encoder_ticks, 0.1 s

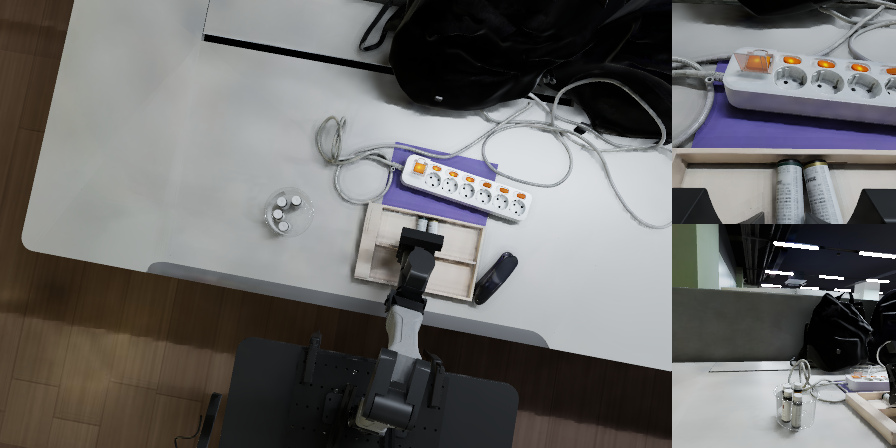R joints -7 108 43 29 -1 -5, 427 -50 29, 80 -7 -59, -5 -100 5, 33. Camera 326 114 1508, 7 2 -100, 18 -98 -1
1971,3281,2536,2379,2031,1996,33

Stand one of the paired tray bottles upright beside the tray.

1973,3285,2541,2373,2031,1991,33
